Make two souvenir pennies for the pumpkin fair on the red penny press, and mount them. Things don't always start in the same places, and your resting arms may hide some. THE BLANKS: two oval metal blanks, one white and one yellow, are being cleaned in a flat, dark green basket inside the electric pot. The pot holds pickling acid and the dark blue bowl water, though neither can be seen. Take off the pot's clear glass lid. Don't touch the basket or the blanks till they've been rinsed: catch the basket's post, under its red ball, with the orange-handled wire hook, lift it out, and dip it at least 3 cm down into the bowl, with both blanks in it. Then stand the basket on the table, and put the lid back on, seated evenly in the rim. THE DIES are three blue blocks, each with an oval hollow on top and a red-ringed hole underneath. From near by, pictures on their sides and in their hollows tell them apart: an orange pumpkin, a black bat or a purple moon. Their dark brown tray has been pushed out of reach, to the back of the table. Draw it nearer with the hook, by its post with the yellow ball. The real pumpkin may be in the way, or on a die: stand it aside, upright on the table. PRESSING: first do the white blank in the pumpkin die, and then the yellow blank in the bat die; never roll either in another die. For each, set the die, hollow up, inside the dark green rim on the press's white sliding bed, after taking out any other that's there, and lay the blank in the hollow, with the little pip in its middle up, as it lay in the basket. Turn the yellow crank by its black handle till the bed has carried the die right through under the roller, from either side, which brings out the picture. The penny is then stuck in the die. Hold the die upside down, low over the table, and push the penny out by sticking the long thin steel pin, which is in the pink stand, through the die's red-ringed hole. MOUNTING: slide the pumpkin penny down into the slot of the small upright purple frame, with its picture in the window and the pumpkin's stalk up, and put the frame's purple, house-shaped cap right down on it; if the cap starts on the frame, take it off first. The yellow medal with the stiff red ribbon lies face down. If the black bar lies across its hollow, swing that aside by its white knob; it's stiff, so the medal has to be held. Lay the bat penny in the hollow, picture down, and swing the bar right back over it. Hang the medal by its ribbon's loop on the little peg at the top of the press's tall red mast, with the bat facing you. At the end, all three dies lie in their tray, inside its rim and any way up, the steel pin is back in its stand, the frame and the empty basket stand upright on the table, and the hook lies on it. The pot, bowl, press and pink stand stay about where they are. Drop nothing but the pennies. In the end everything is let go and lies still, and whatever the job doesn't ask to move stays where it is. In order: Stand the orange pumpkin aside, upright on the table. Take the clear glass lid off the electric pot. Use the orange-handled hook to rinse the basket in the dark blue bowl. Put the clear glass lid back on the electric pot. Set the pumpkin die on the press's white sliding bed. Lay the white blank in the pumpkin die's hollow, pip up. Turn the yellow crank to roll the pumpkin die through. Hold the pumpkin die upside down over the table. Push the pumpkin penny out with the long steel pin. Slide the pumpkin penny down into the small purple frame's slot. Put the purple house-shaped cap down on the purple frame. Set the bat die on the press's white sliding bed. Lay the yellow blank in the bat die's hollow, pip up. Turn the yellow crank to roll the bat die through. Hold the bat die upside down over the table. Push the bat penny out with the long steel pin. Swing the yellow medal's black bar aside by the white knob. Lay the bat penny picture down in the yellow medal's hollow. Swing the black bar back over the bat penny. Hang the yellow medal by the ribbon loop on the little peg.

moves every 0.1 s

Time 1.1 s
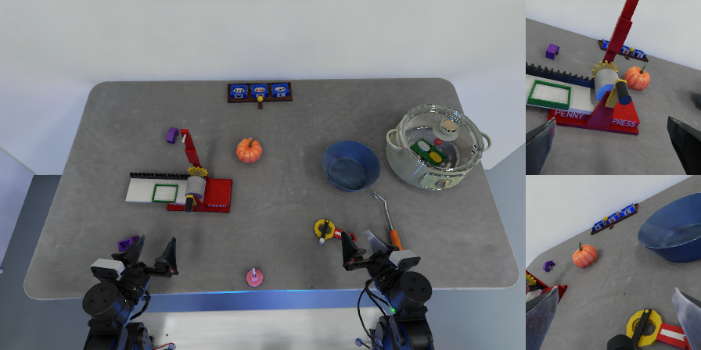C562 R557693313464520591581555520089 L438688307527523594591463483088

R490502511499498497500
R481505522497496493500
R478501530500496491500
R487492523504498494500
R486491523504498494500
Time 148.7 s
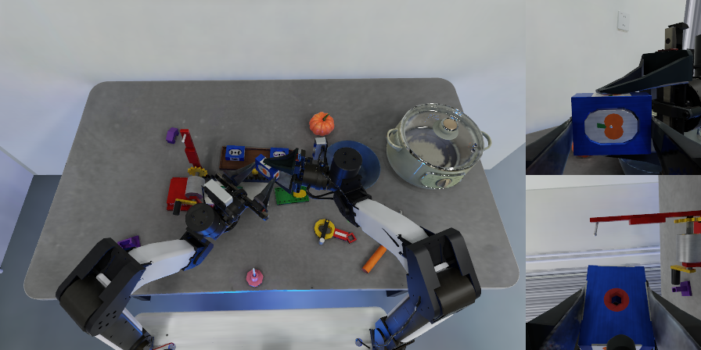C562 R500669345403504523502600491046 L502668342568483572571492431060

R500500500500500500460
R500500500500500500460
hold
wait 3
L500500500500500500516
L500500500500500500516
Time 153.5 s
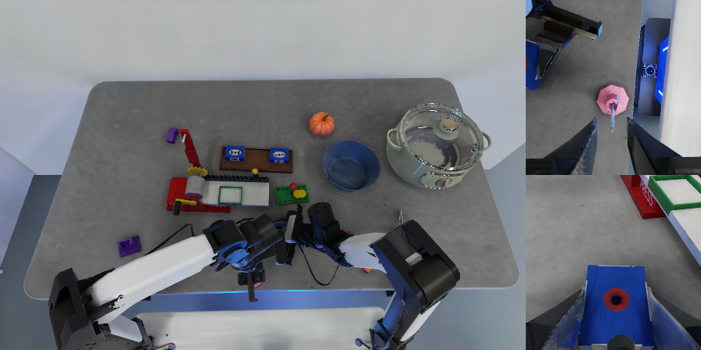C562 R503724322417551523526499597046 L496698291518598502511500401022

R499498499 L496501498
R499499498 L498501499
hold
hold
hold
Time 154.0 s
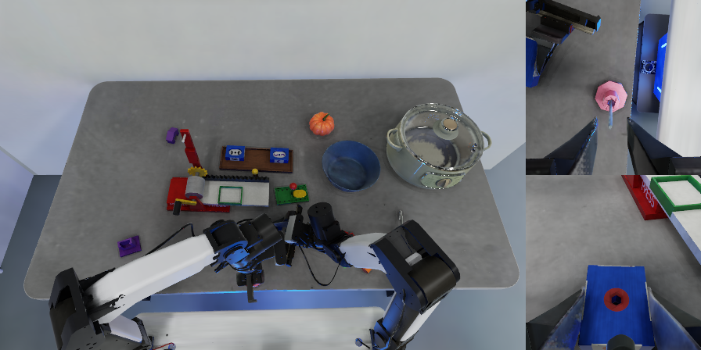C562 R502724322417550522525499597046 L495698291516599501511500401022

hold
L498508500
L497515500
L498516501500499501500
L500512502
L501511502
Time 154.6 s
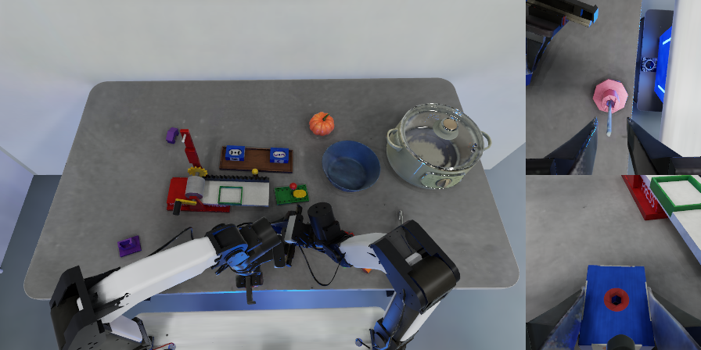C562 R502724322416550522525500597046 L494704290515599501510499401022

L500510501
L500509501
L500509501
L501509501
L500508502
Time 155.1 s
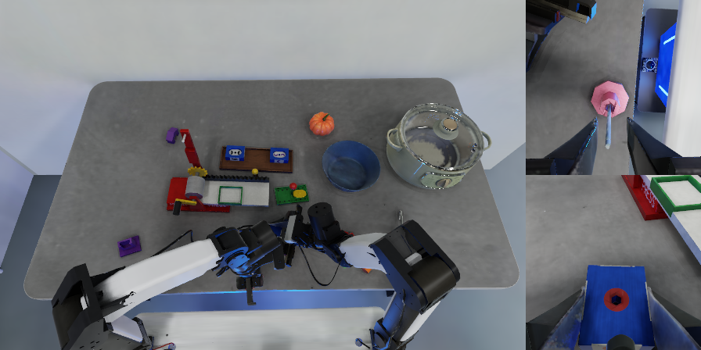C562 R502724322416550522525500597046 L494708290515599501510499401022

L500505502500499499477
L500503501500500499477
L501502500500500499490
L501501500
hold
hold
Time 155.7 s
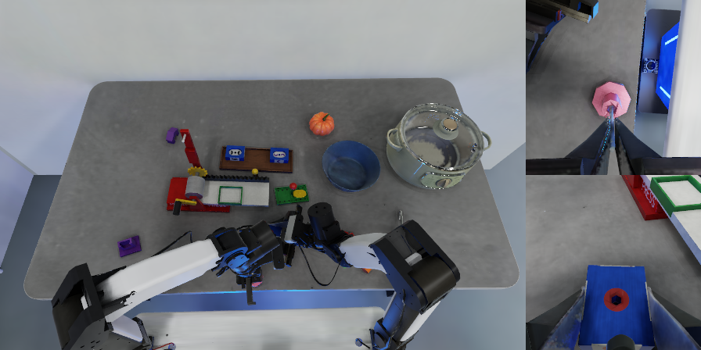C562 R502724322416550522525500597046 L494708291515599501511500401003

hold
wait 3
L500497500
L500494500
L499489499
L499484500
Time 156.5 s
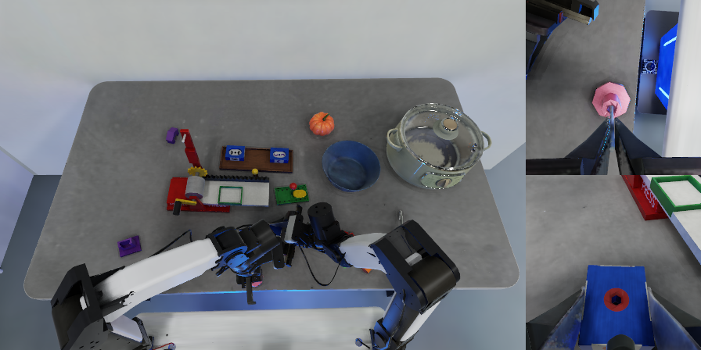C562 R502724322416550522525500597046 L494707291516599501511499401003

L499481500
L498481499
L498480499
L498480499
L500478502500501501497
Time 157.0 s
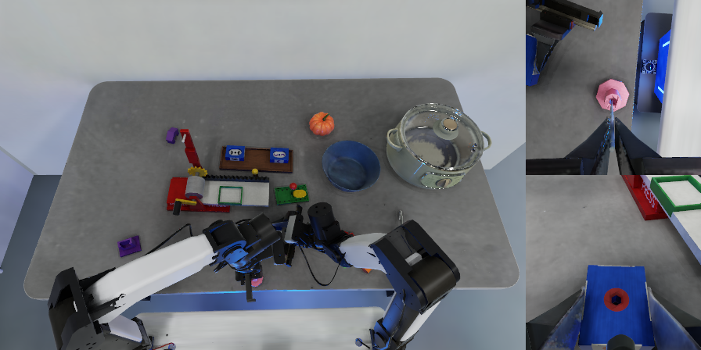C562 R502724322416550522525500597046 L495699291516599501511500401003

L502477506500503501497
L507481517500507501497
L510485527499511501497
L511488528500512501497
L512493527500513501497
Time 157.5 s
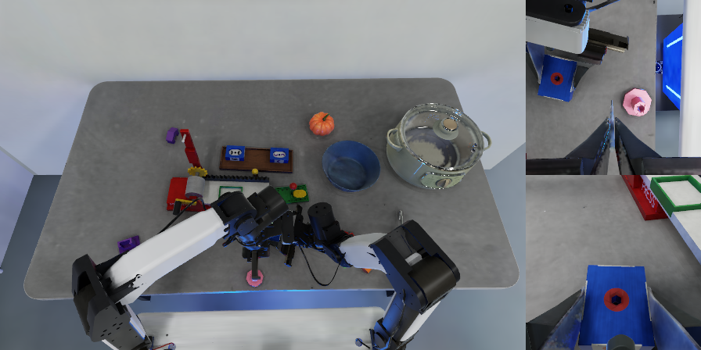C562 R502724322416550522525500597046 L500692302517599500499500400003

L513497529500513501497
L512499527499512501497
L510501524499511501497
L509504519499510500497
L507505517499509501497
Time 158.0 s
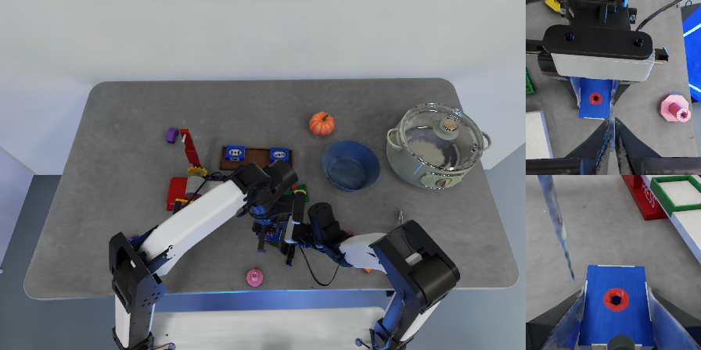C562 R502724322416550522525500597046 L506693315517599497483500401003

L506503513499508501497
L504502510499506501497
L502501506499504500497
L499503503
L497505500
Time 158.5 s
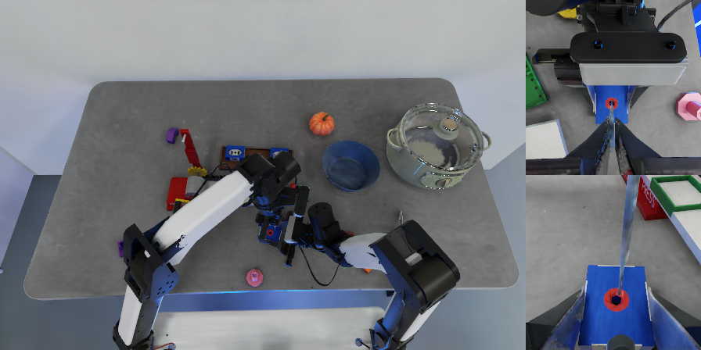C562 R502724322416550522525500597046 L507695320517599496477500403003

L497506500
L497504500
L497503500
L497503499
L498500499
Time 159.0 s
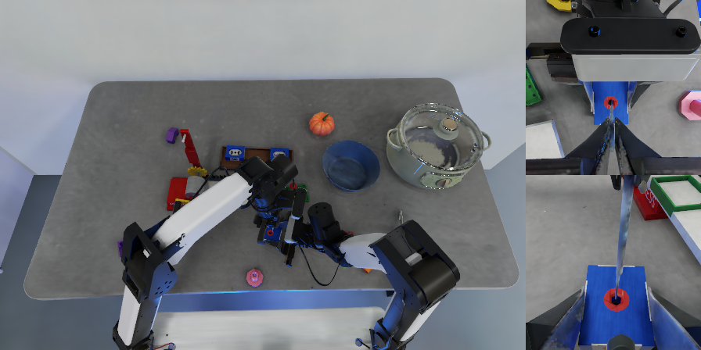C562 R502724322416550522525500597046 L506699320516599495477499403003

L499498499
L499497499
L499497499
L498497499
L498497499
L499498499
L499499499
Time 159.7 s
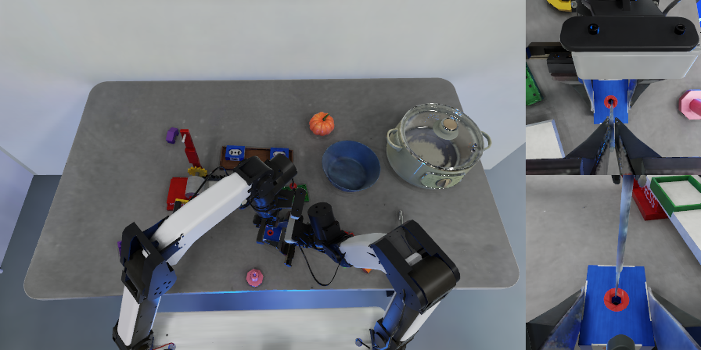C562 R502724322416550522525500597046 L506698320516599495477499403003

hold
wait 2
L500502500501500501497
L500505500502500501497
L500506501
L500505502
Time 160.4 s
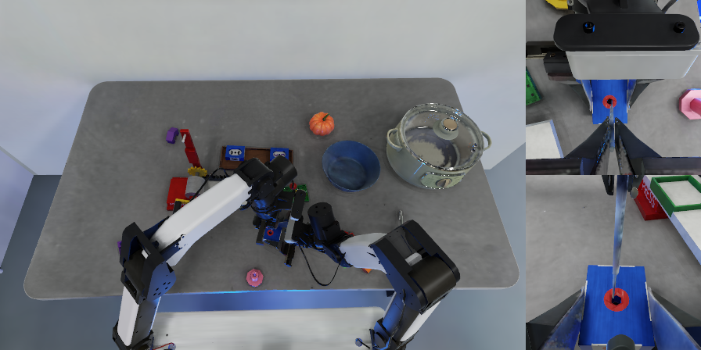C562 R502724322416550522525500597046 L506699320516599496476500403003

L500504502
L499505502
L498506502
L497506503
L497506503
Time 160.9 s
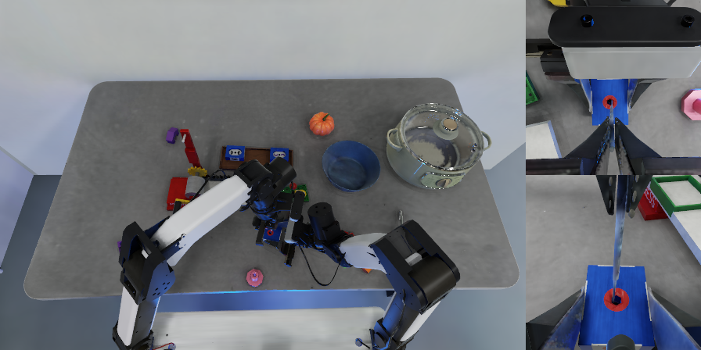C562 R502724322416550522525500597046 L505701320516599496477500403003

L497505503
L498506503
L498507503
L499509502
L499510502
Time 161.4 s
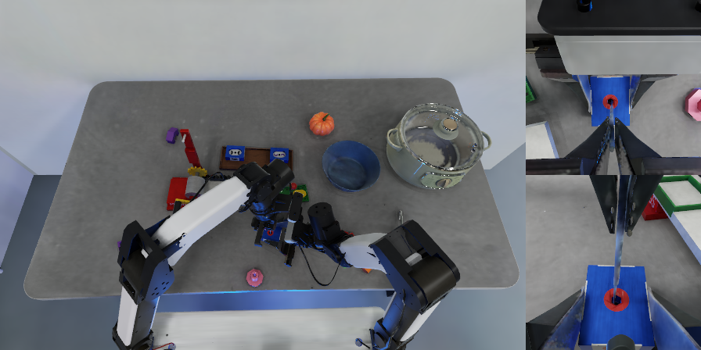C562 R502724322416550522525500597046 L505704320516599496477499403003

L500508502
L500508502
L500509502
L499510501
R499498501 L499508502
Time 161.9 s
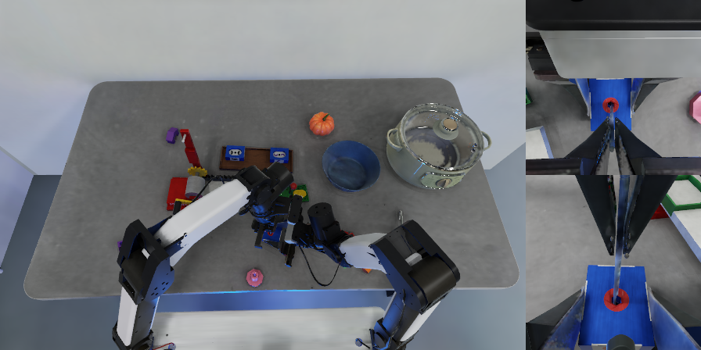C562 R502724322416550522525500597046 L505707320516599496476500403003

L499504502
L499503502
L499503502
L499503502
L499503502
L499503501
L500502500
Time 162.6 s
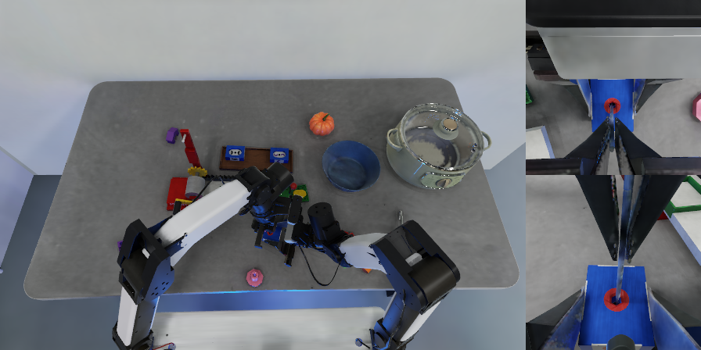C562 R502724322416550522525499597046 L505708320516599497477501403003

hold
hold
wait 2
L500492500
L500484500
L499478499
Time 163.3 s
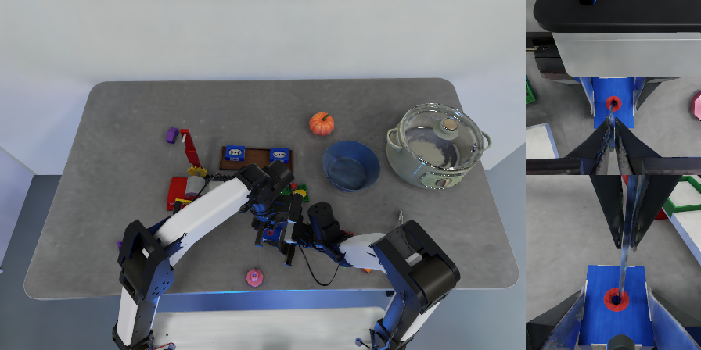C562 R502724322416550522525500597046 L505705321516599497477501403003

L499476498
R504495500 L496472491500498501497
R507489499 L493468483500495501497
R512479499500498499490 L488475471499492501497
R516473498499497498490 L486484466499489501497
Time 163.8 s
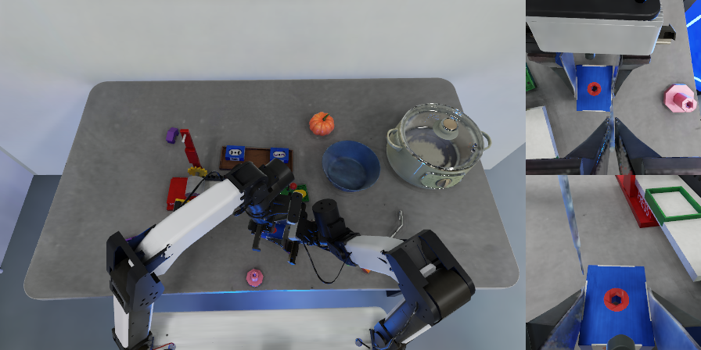C562 R505717322416550522525499597046 L502693314515599498482501402003

R517471498499497498490 L486491465500488501497
R513478504499497498490 L488495466501488500497
R509483510498497498490 L488497466501488500497
R508484515499498498490 L487498466500488500497
R505490508 L492498479500492499497
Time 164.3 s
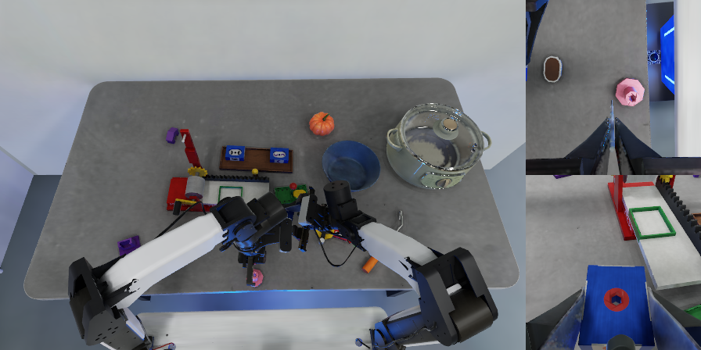C562 R510707327417553520523499597046 L496692297513599500497500400003

R500494516499498499490 L495505485501491499497
R496495527499497499490 L495514485501489500497
R496494533 L494515482501489500497
R497496532499498498490 L497507491501492499497
R495496533499497498490 L500500498501496498497
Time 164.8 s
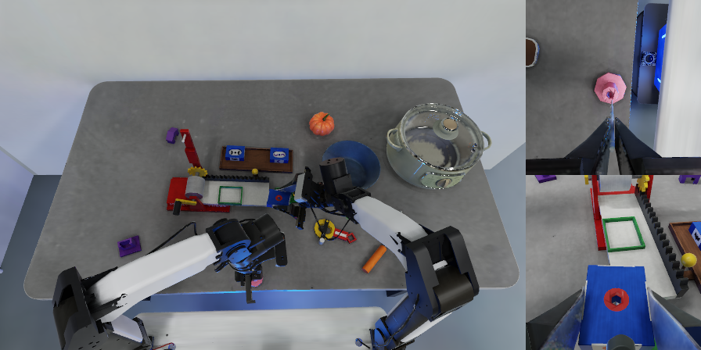C562 R508703341418554518520499598046 L494697290512599501509500400003

R495497534499497498490 L501498501
R495497533499497499490 L501498501
R496497533498497499490 L501498501
R496497533498497499490 L500498501
R496498533498498498490
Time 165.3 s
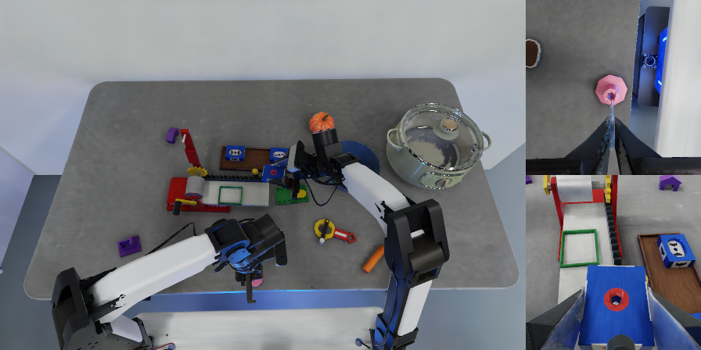C562 R505701359419556515517498598046 L494697290513599502510501400003

R495499533498497498490
R495499532498497498490
R494506531498497499490
R492512530498497499490
R493513523498498499490
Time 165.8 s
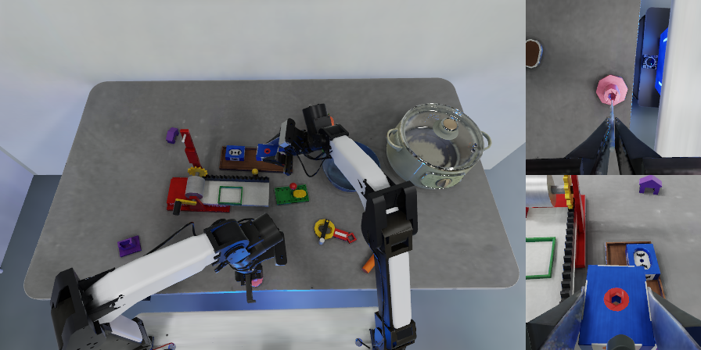C562 R501701376420558513514498599046 L494697290513599502510501401003

R492520518498498498490
R489525518498498498490
R488529516498498498490
R491528511498498498490
R493522508
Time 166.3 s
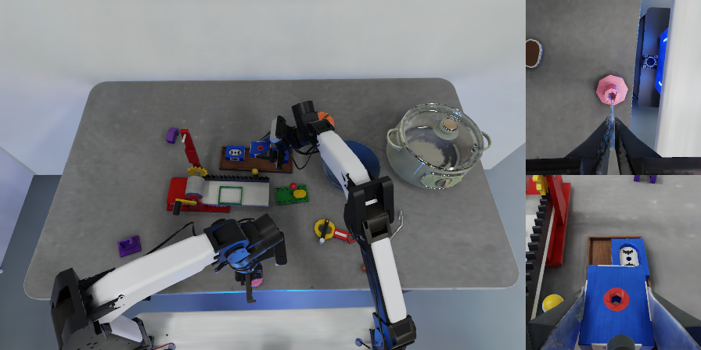C562 R496710383420559510512499599046 L494697290513599502510501401003

R495519507
R495517505
R497514504499499499490
R497513504
R498512503
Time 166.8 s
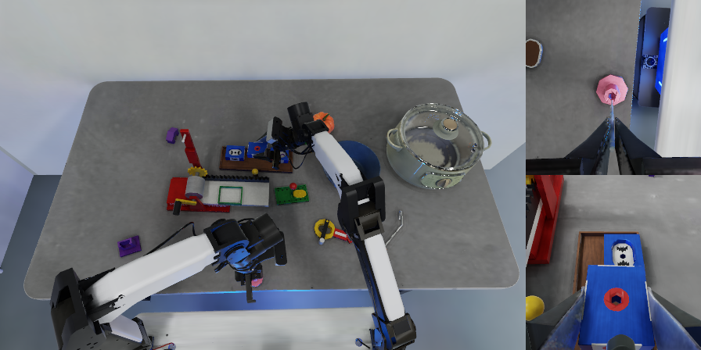C562 R493715386420560510511499599046 L494697290513599502510501401003

R498513502
R498513501499499498490
R498512501
R499509500
R500508499
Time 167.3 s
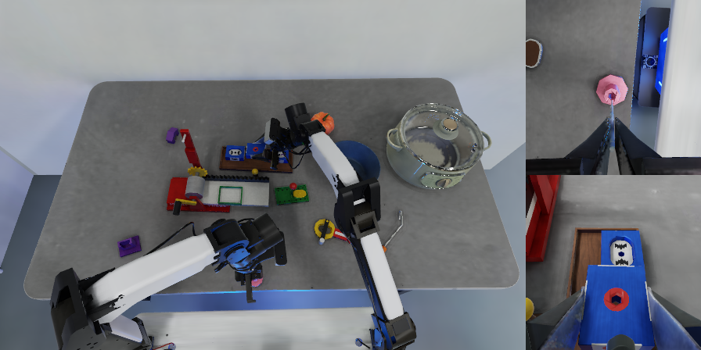C562 R492718387421560509510499599046 L494697290513599502510501401003

R501506499
R501506500
R501506500
R501506499
R501506499
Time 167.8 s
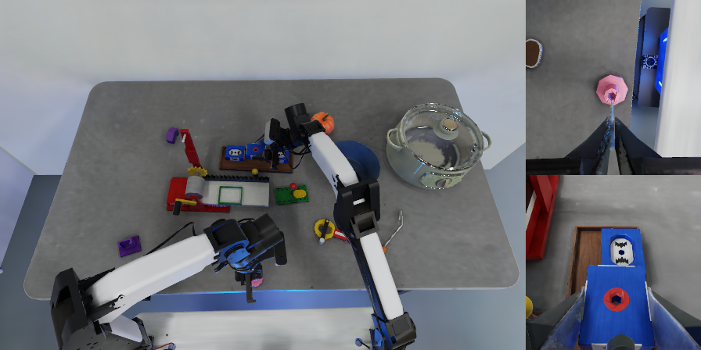C562 R492718387421561509510499599046 L494697290513599502510501401003

R500504500
R500502500
hold
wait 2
R500502500 L501502500
R500505500 L501505500
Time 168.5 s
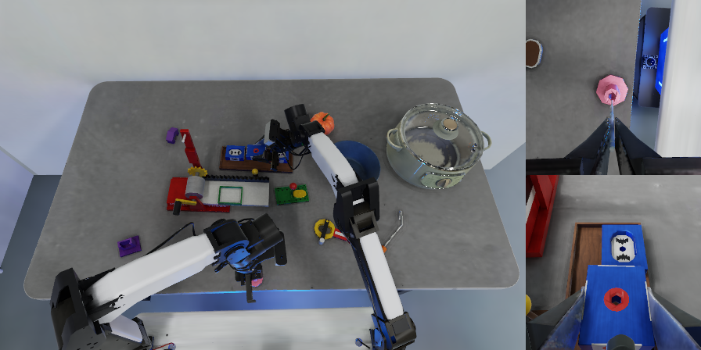C562 R492720387421561508510500599046 L494697290513599502510501401003

R501506500 L501508500501500499497
R501506500 L501510500
R501505501 L501511500
R501504502 L501512500
R501503502 L501510501
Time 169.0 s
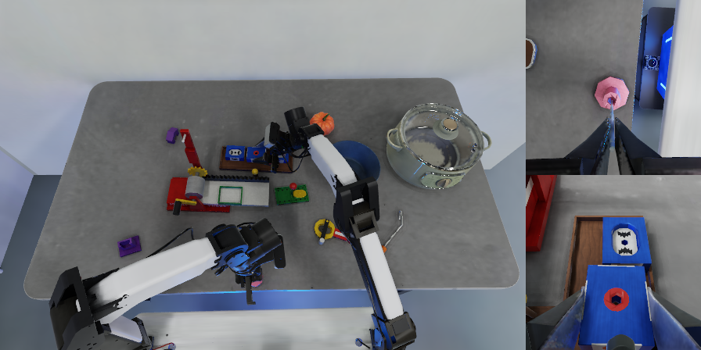C562 R493722386421561508510499600046 L494702290514599503510501401003

R501504501 L501509501
R501505500 L501509501
R501504501 L501509500
R501504501 L501509500
R501504501 L501509500
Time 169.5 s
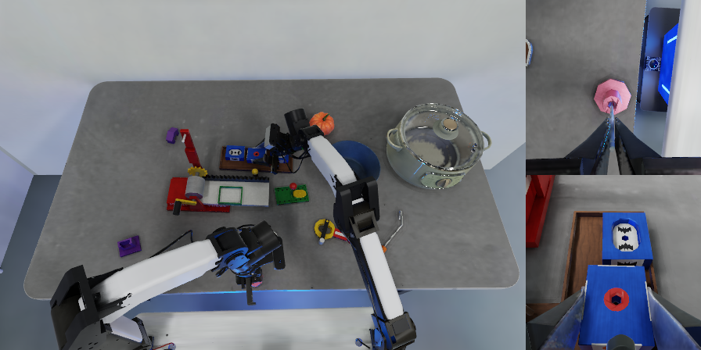C562 R493724386421561508510499600046 L494706290514599503511502401003

R500504501 L501507500
R500503501 L501504500
hold
hold
hold
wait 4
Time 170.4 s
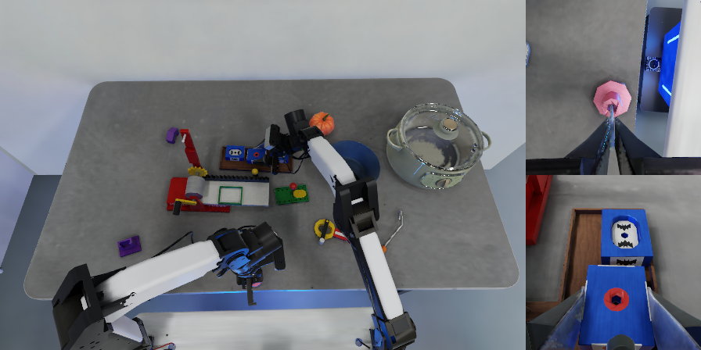C562 R493725387421561508510499599046 L494708291514599503511502401003

R501500500499500500514 L500500500499500500517
R500499500499500500512 L500500500500500500517
R500500498499500500510 L500499500500500500513
R501503497
R501502498
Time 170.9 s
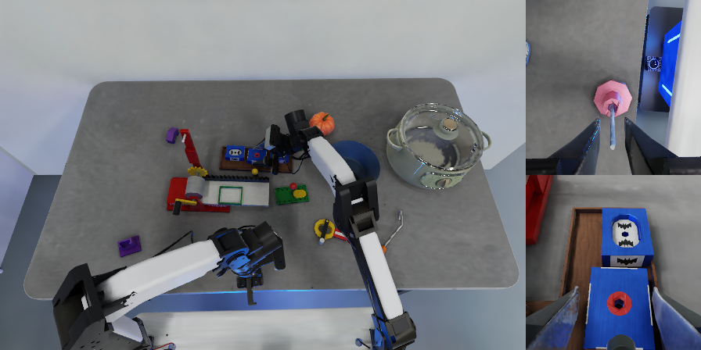C562 R493725386421561508510500600056 L494708291514599503511501401019

hold
hold
R508477499 L500482499
R516456498 L500464499
R514446486 L497461501501502498500
R508452473500501500500 L493469501502503498500
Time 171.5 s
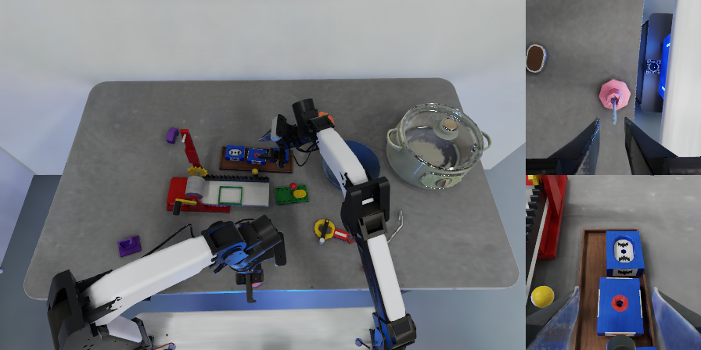C562 R497709383421561509511500599056 L494696291516599504510503400019

R502469466499502499500 L490484503505506495500
R498480466 L489494506507508493500
R499487470500502498500 L491500508508509492500
R503494470501503498482 L494500508508509492515
R505500467501503498482 L494500507508509491515
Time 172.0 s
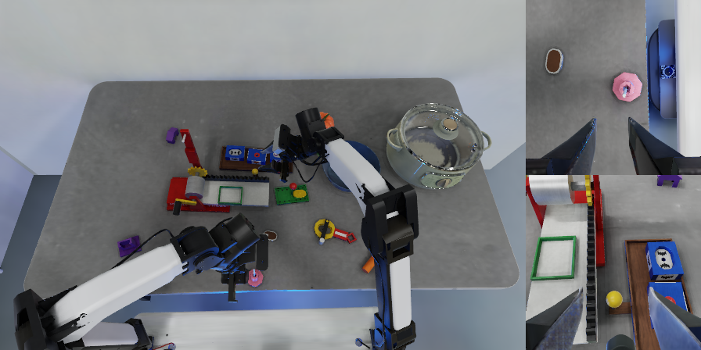C562 R499701366423563509513501599045 L489693293527595512499513401028

R505503466501503499489 L493499508508509491509
R505505467 L494499508508509491500
R506507467501502499500 L495499507508510490500
R507508467 L494499507508510490500
R504505480 L498499505506507493500
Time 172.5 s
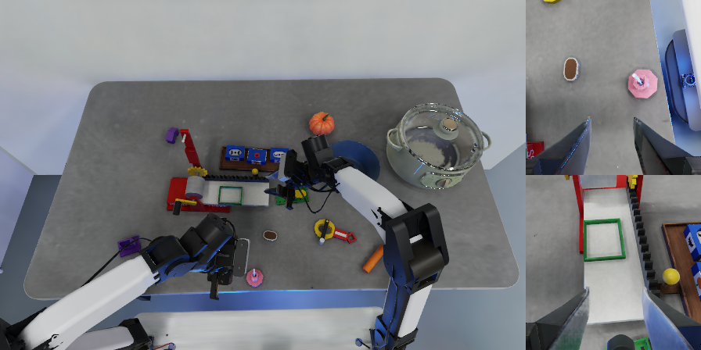C562 R502704349424564510515501599039 L485693296541589519489526404033

R504507482502502500500 L498499505506507494492
R507512475502503499500 L495499505506508492492
R508515468 L493498506508509491494
R505508482 L498498504505506494500
R505510484 L498499504505507494500
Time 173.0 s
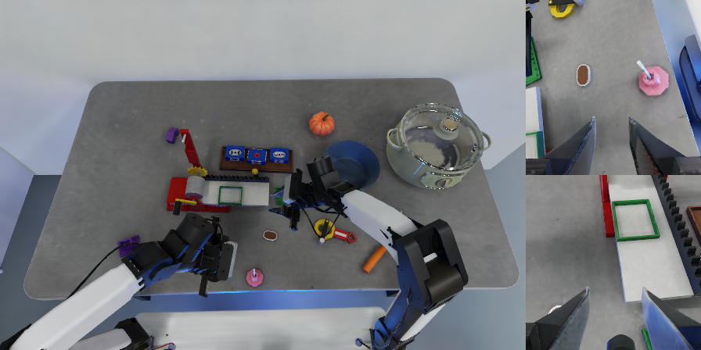C562 R505709337424564512517500599039 L482693298551583523482536408025

R508515478501502500500 L495500505506508492500
R509520471 L493499506508509491500
R506511483 L497498504506507493500
R506511484502502500500 L497498503506507493500
R508515478502502499500 L495498504507508492500
